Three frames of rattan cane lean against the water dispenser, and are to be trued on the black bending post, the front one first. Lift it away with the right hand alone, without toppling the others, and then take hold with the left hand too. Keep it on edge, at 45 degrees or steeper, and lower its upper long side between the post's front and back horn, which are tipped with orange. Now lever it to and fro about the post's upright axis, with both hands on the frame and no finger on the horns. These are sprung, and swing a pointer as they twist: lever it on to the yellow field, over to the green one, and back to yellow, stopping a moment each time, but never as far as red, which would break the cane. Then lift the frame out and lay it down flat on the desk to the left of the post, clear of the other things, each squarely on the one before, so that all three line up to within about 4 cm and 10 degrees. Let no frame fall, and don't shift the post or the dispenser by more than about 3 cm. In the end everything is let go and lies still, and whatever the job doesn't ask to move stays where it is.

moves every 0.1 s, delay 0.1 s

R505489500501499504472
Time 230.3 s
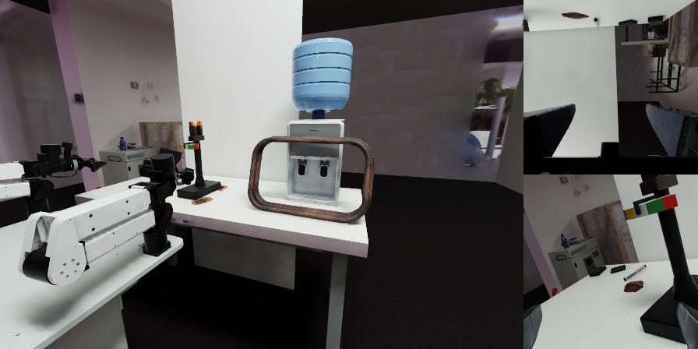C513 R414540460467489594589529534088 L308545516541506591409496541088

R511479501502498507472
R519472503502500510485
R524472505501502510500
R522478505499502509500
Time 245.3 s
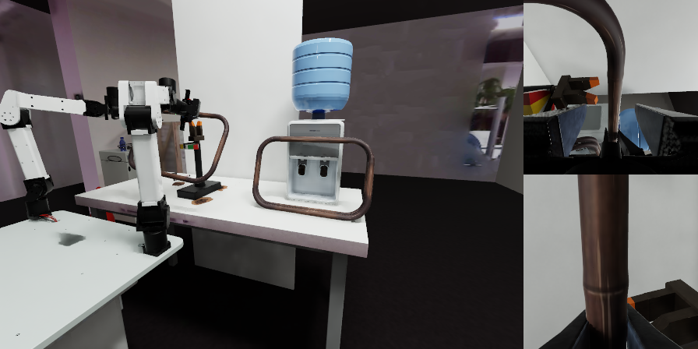C513 R427493520537525590483596480020 L387488524574504567507400498059

L524502520498498502500
L520506519498498502500
L514504515
L511503512
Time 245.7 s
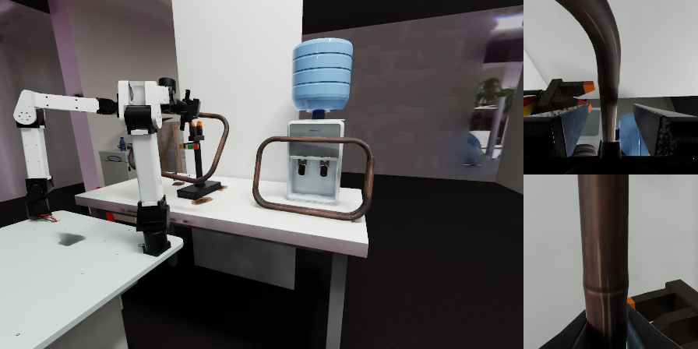C513 R427493520537525590483596480020 L395487530573506568508400500056

L506503507500500501460
L502503503500500501460
L501503501500500501460
L500501501501500500477
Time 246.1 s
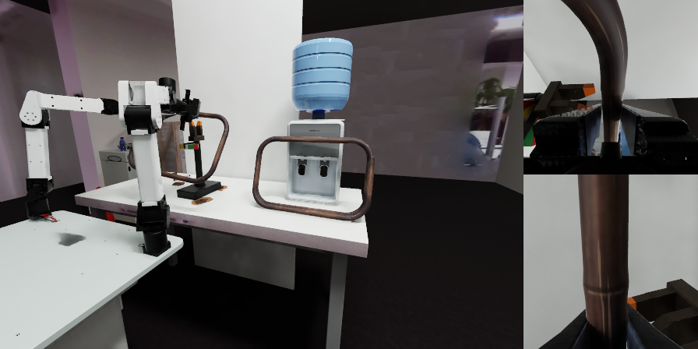C513 R428493520537525590482596480020 L397488532573507568509400501022

L500500501501500500480
L500500501500500500480
L500500501500499500480
R502503507499499500490 L505502507500501500490
R505505514498499500490 L509503512499502501490
R509507522497499501490 L514505520498502502490
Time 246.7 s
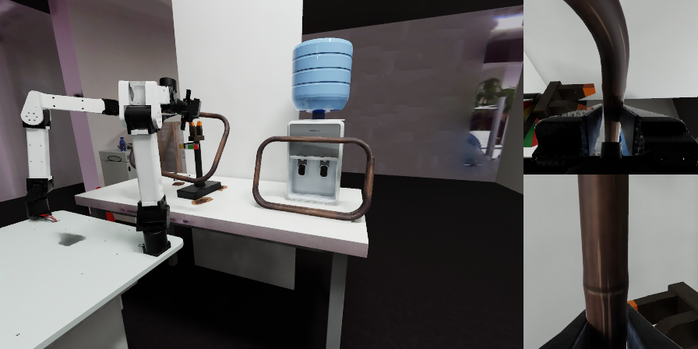C513 R429493522538525589482596480020 L398488534573507568509400500021

R511508526496499501490 L515507525497502502490
R513505529497500501490 L516503529497501501490
R514501532 L516499532498501499490
R510500522500500500490 L510498521
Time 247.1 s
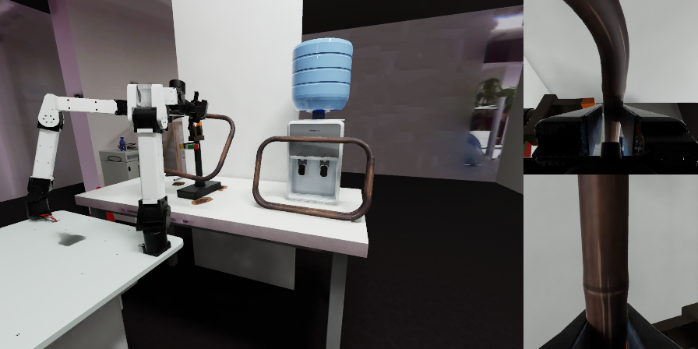C513 R434494532539528588481596478020 L404490545574509567510400503021

R505511513 L506508512
R504518510500500501490 L505514509
R501525508 L503522507
R499530505 L501527504
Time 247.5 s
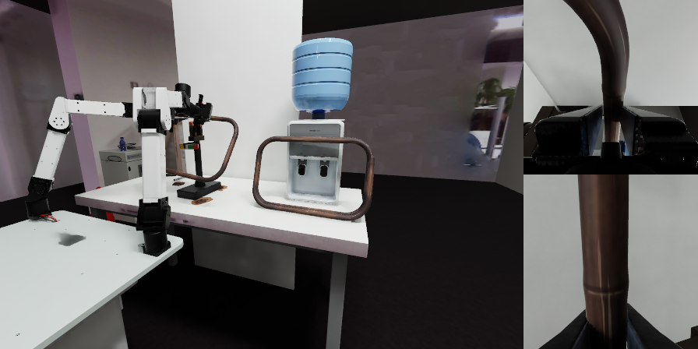C513 R437498537539528588481596478020 L406494550574510566510401503021

R499529502499500501490 L501526500499500499490
R500525500 L501522498
R503527496499503501490 L504524495499504500490
R506532493497506501490 L506529492498507502490
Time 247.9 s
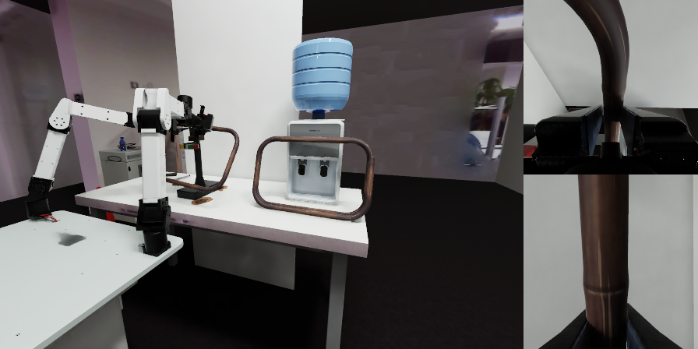C513 R437509537540530587480595477020 L407505551575510566510401504021

R503527490496512502490 L507523495497513503490
R501518487497517501490 L508514499498518502490
R500509485498520500490 L508505500499520501490
R499507485498520500490 L508503501499520501490
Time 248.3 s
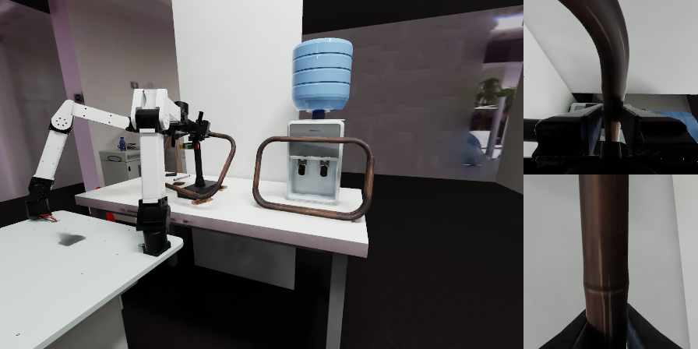C513 R437516534551532580476594478020 L408511550583512554512401504021

R498507485497520501490 L508503500499520502490
R497507484497520500490 L509503500499520501490
R497508483497520500490 L509503500499519501490
R498509483496519499490 L509503499499517501490
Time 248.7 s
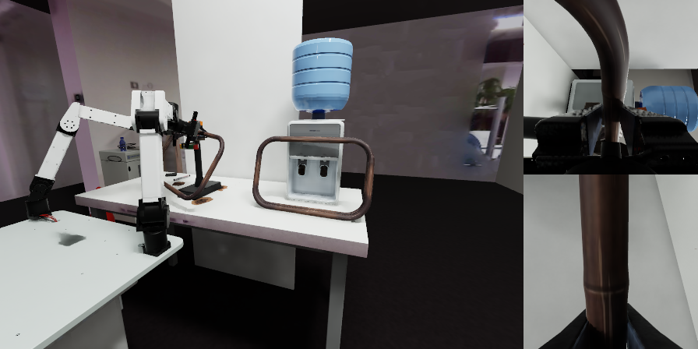C513 R433516529570533564470594485020 L410511552595514528514401501020

R501509486496514499490 L507503498499511501490
R501507490497510499490 L506502499500507500490
R500505493497508499490 L506501501500505500490
R499503495498507498490 L506500502500505500490
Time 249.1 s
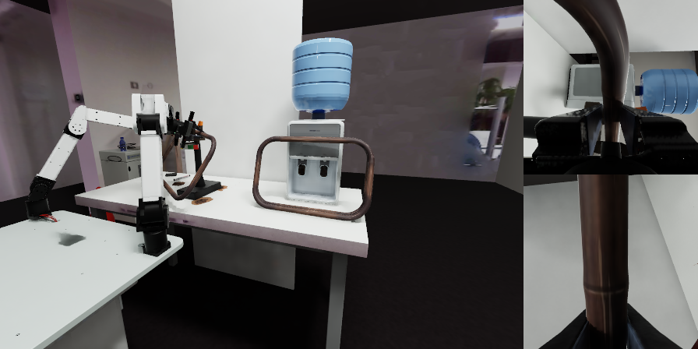C513 R432516527576533556468594488020 L412511553598514517514401499020

R498502498499506498490 L505499503500504500490
R497501500499506499490 L505498504500502499490
R497500500500505499490 L505498506501501499490
R497501501 L505497506
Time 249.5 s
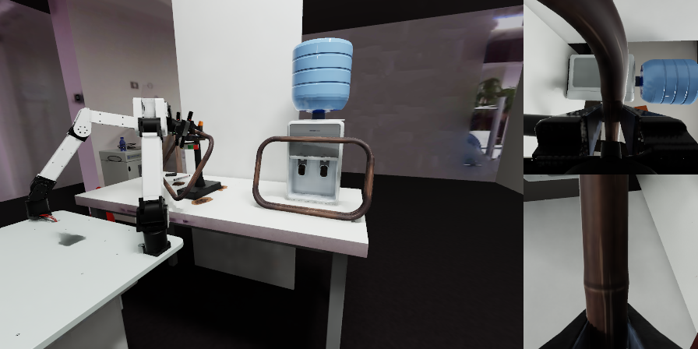C513 R431515526581533549469594489020 L412511553599514508514401500020

R497501501 L505497505502496499490
R498501502 L504497506502495499490
R498501502 L504497506502495499490
R497501502 L504497506502495499490
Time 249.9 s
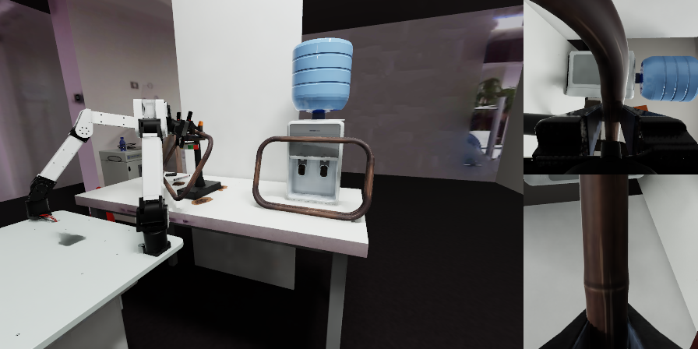C513 R431515526582532548469595489020 L412511553599514506514401500020

R498501502 L504497506502495499490
R498501502 L504497506502495499490
R498501502 L504497506502495499490
R498501502 L504497506502495499490
R498501502 L504497506502495499490
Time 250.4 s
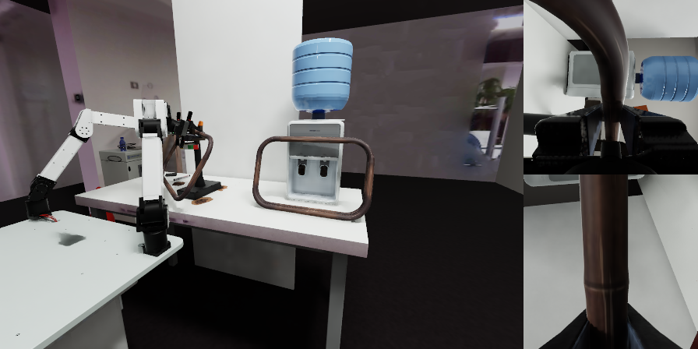C513 R431515526582532548469595489020 L412511553599514506514401500020

R498501502 L504497505502495499490
R498501501 L504497506502495499490
R498501501 L504497506502495499490
R497499508502493502490 L502496509502489499490
R496497515502487502490 L500494513502483498490
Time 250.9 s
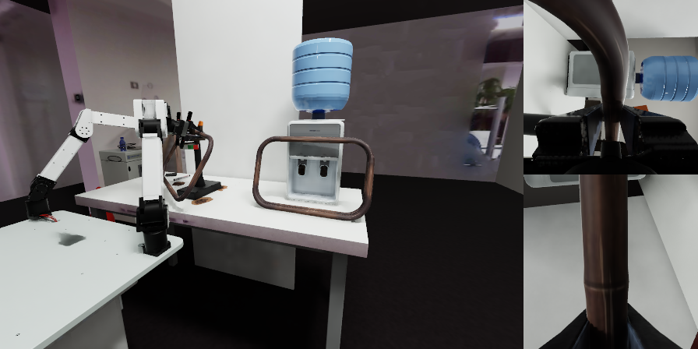C513 R431515526582531548470595490020 L412511553599514506514401499020

R498497517500481503490 L497495513501477499490
R498498517499478503490 L495496513500473499490
R498498518499475504490 L493496513500470499490
R498499518498474503490 L491496512500470499490
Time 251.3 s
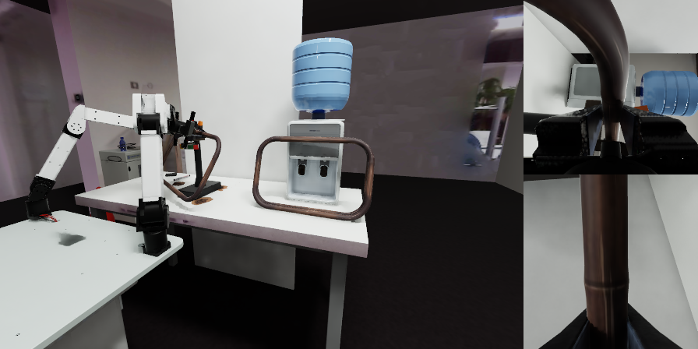C513 R434516529574531560472595485020 L411511552596515522515401503020

R497499518498472502490 L490497511499470499490
R495499517497472502490 L488498510499470498490
R493499516497472501490 L487499509498471498490
R491500515497472501490 L486499508498472498490
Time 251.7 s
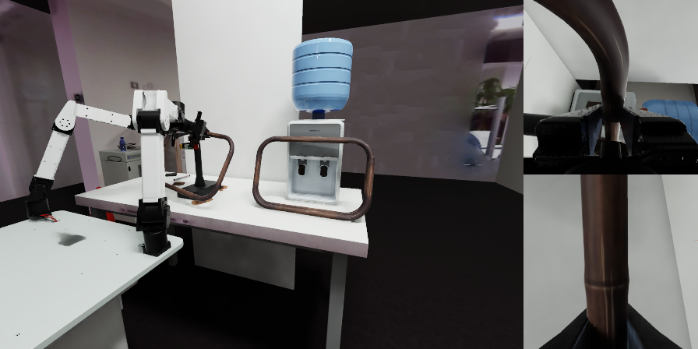C513 R437516534556534575474594476020 L409511551586517548515401507020

R490500514497472501490 L485500507498472499490
R488501513496472501490 L484501505497473499490
R487501512496472501490 L485502503497474499490
R487502512496472501490 L484502502497474499490
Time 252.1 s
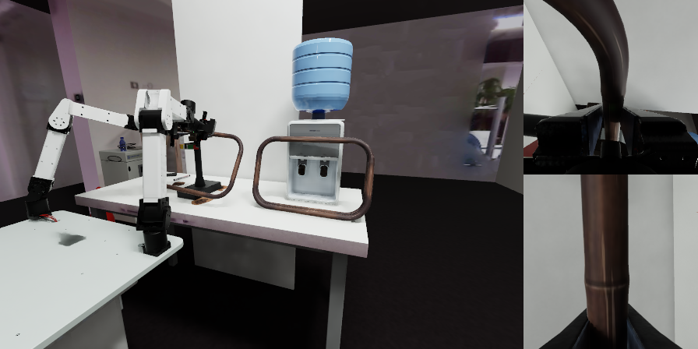C513 R439516539535536586481593469019 L407511548570518569513402512020

R486503512497472501490 L484503501497474500490
R486503512497472501490 L483504501497474500490
R485503512497473501490 L483505501496474500490
R484504510497474501490 L483505501496475501490
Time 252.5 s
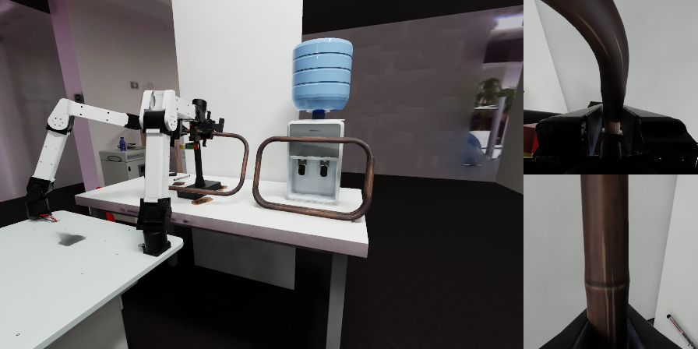C513 R439516543511539591489592462019 L405512545551519584509402517020

R485504506497480501490 L484505504497480501490
R487503504498485501490 L487504505498485500490
R489502504498488501490 L489502505499487500490
R490501505499488501490 L491501503499487500490
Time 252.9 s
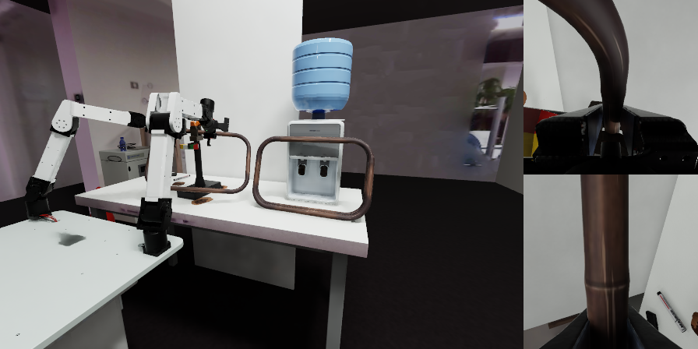C513 R438516547495541591496591459019 L405512542536521591506402520020

R492501506499489501490 L492500503500488500490
R493500506500490501490 L494499502500490499490
R494500504500493501490 L494499504500493499490
R494499502501495500490 L494500505499496498490
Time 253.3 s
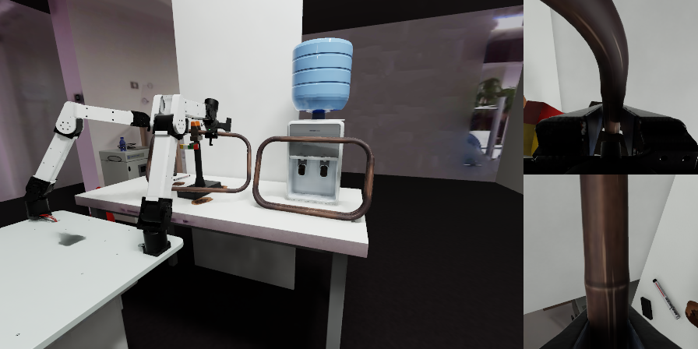C513 R437516548488542590498591458019 L405511542528521593506402521020

R495499501501497500490 L494500505499497498490
R495499501501497500490 L494500505500497498490
R495499501501497500490 L494500505500497498490
R495499501501497500490 L494500505500497498490
R495499501501497500490 L494500505499497498490
R495499501501497500490 L495500505499497499490
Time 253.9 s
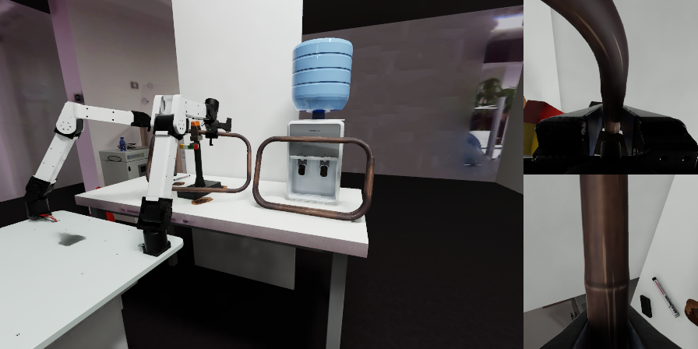C513 R437516548487542590498591458019 L405511542528521594506402521020

R495499501501497500490 L495500504500497499490
R495499501501497500490 L495500504500497499490
R495499501501497500490 L495499504500497499490
R495499501501497500490 L495499504
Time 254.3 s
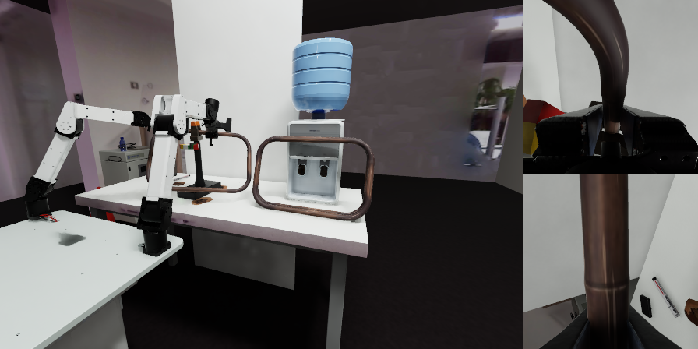C513 R437516548487542590498591458019 L405512542528522593505402521020

R495499501501497500490 L495499504
R495499501501497500490 L495499503
R495500501501497500490 L496499503
R495500501 L496499503
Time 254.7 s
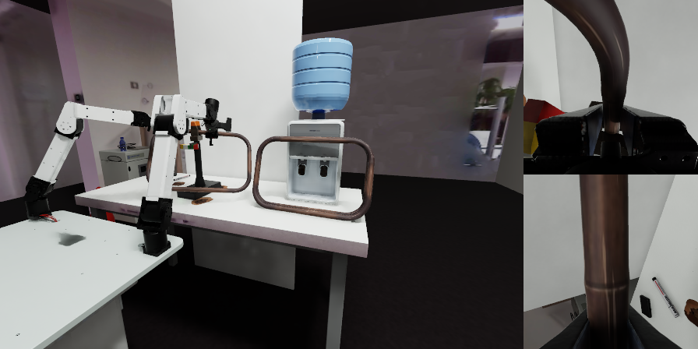C513 R437516548487542590498591458019 L405512542528522593504402522020

R495500502 L496499503
R495499502 L495499503
R495499501 L496499503
R495500501 L496499503
R495500502 L496499503
R500499499501504501490 L501498503501505501490
R505499497501511501490 L505497504501512501490
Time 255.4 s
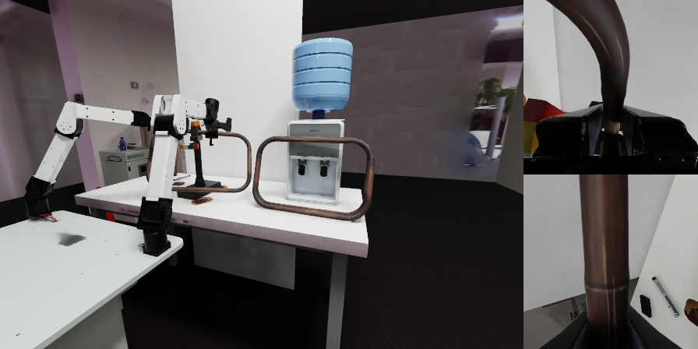C513 R437516548488541590498591458019 L405512542529522593504402522020

R506500493500517501490 L507498505501518501490
R507501490499520502490 L509498505501522502490
R506502487499523502490 L509498506501524502490
R506502485499524502490 L510498505501526503490
